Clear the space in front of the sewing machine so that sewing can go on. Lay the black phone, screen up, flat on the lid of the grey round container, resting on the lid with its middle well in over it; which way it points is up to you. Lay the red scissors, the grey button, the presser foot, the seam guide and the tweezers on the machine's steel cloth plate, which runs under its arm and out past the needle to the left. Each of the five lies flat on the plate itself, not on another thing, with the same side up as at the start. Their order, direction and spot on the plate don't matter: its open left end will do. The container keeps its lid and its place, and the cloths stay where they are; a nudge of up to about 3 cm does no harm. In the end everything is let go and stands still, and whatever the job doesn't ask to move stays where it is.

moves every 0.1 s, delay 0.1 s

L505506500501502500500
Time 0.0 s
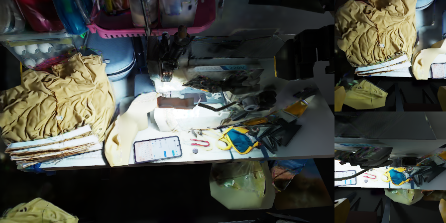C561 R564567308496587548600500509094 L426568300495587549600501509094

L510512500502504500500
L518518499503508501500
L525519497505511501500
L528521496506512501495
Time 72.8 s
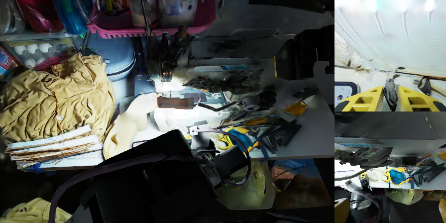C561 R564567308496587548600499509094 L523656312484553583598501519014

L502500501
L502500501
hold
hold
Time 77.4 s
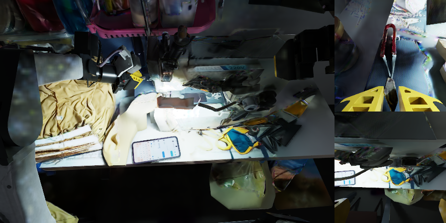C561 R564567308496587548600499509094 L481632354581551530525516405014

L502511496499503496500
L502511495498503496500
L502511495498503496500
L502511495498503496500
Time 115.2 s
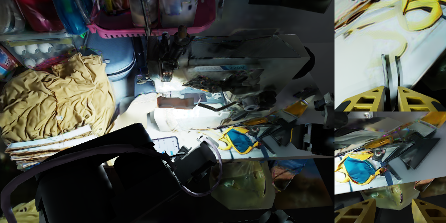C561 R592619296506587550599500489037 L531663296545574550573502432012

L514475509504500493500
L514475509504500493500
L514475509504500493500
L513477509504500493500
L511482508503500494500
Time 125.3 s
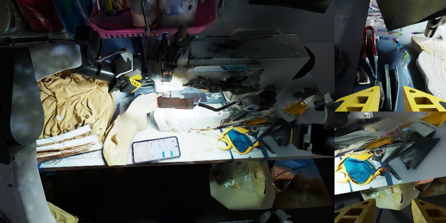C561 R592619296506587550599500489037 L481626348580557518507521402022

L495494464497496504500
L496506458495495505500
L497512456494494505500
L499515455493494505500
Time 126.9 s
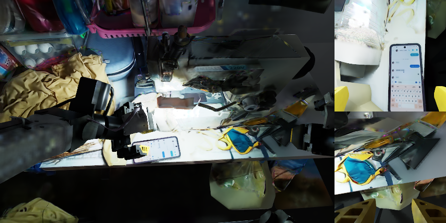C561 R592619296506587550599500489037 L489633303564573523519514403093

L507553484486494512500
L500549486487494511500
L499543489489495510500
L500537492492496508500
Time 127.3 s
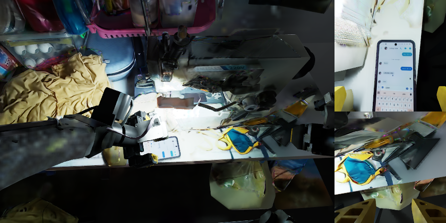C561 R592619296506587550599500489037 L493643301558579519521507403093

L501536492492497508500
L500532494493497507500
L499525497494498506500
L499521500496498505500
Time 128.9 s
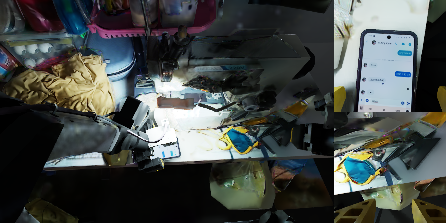C561 R592619296506587550599500489037 L497655299550586512523500403093

L498505498
L499502499
hold
hold
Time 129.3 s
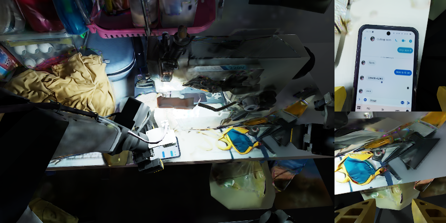C561 R592619296506587550599500489037 L496657299549587511523500403093

hold
L500502501
L500504503
L500506504500501500500
L500507505
L500507506
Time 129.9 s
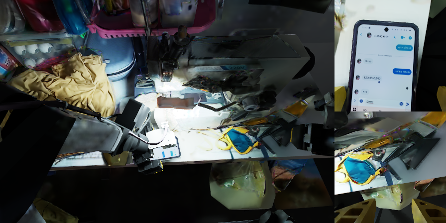C561 R592619296506587550599500489037 L496659299548587510523498403093

L500506506
L500506505
L500504504
L500505503
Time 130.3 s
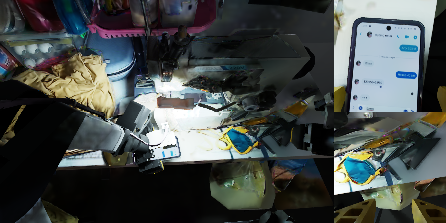C561 R592619296506587550599500489037 L496662299548587511523499403093

L501505504
L501505505
L501502505
L500500505
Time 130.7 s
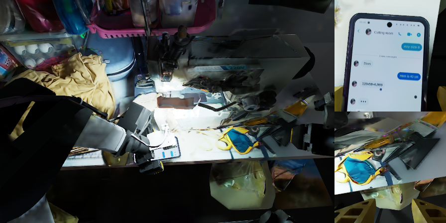C561 R592619296506587550599500489037 L496664300548587510523499403093

L500500504
L500500503
L500500503
L499500504
L500500503
hold
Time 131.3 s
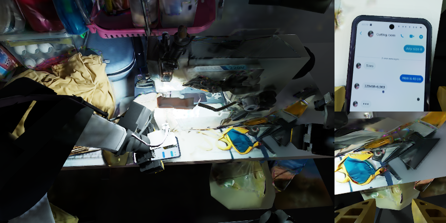C561 R592619296506587550599500489037 L497664300548587511523499403093

hold
hold
hold
L499500500500500500492
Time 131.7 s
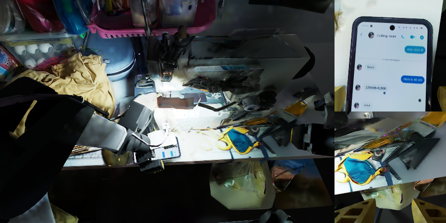C561 R592619296506587550599500489037 L497664300548587511522500402093

L499500500500500500492
L500500499500500500484
L500500499500500500484
L500500499500500500484
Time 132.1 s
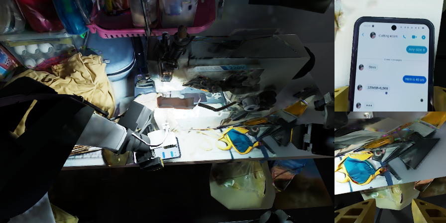C561 R592619296506587550599500489037 L497664301549587511522500402080

L499500499500500500492
L499500499500500500492
L500498495500500500492
L500496492
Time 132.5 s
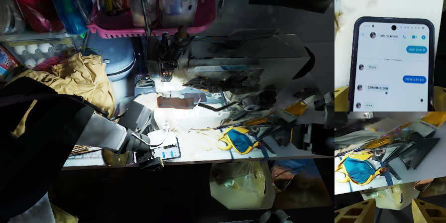C561 R592619296506587550599500489037 L497664301549587511522500402080

L500494488
L500493484
L503491484
L507490486
L514490490
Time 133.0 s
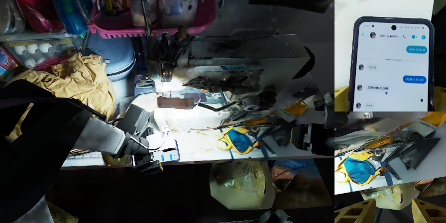C561 R592619296506587550599500489037 L496664297548587510521499402080

L518489494
L524490498502498499490
L528490501502497499490
L532490505502497498490
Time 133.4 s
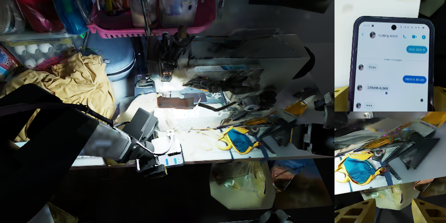C561 R592619296506587550599500489037 L501663294547588508521498402080

L533491510503497498490
L532494511502497499490
L532495509502497499490
L532496509502497499490
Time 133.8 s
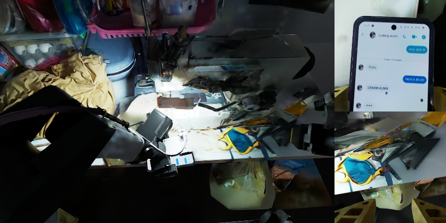C561 R592619296506587550599500489037 L509663295548587509521498402080

L531496508502497499490
L528498508502497499490
L524500506502497499490
L517500504
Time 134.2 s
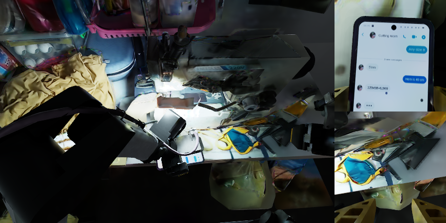C561 R592619296506587550599500489037 L517664297548587510522499403080

L511500502
L508500501500499500514
L507500500500499500514
L507500500500499500510
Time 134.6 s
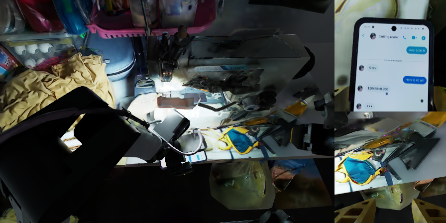C561 R592619296506587550599500489037 L519664298549587512523500403088

L504500499
hold
hold
L494500500502501495500
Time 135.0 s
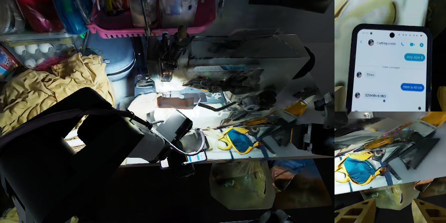C561 R592619296506587550599500489037 L521664297549587512524499403093

L488499499503502489500
L477502492502503484500
L469504488500504482500
L469502487501505481500
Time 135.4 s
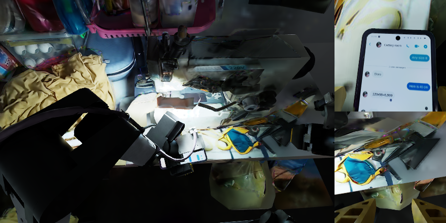C561 R592619296506587550599500489037 L518663300563575519525503403093

L471503483500507481500
L478504483498506488500
L480503483498506488500
L484499485500506487500
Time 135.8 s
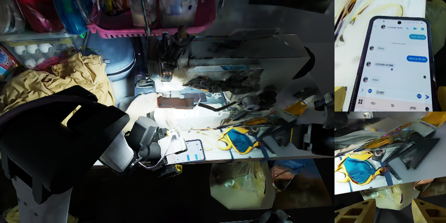C561 R592619296506587550599500489037 L512663299575564519523502403093

L481502485499506488500
L484502484497505491500
L488499486499505491500
L487499487499505491500
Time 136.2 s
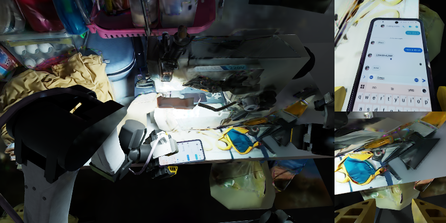C561 R592619296506587550599500489037 L509663298582554518521501402093

L486500487499504491500
L486499488499504491500
L487499487499504492500
L490499488498503495500
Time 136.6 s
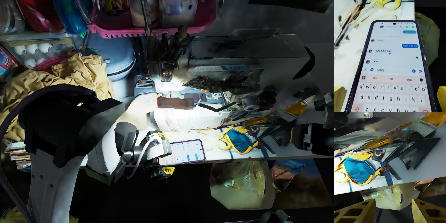C561 R592619296506587550599500489037 L506663297587545518519501402093

L492499489498503497500
L493499490498502499500
L493499491
L493499492
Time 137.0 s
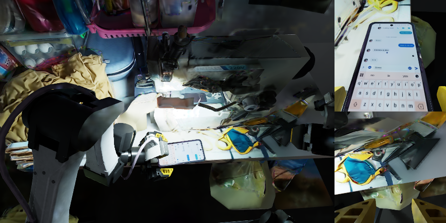C561 R592619296506587550599500489037 L506663296589543516518500402093

L493499492
L495499494
L497499497
L498499498
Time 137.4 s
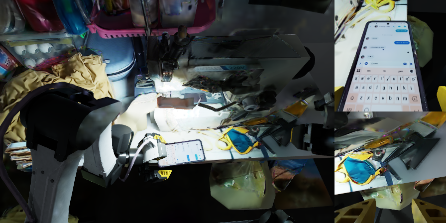C561 R592619296506587550599500489037 L504663295589542515516500401093

hold
hold
hold
hold
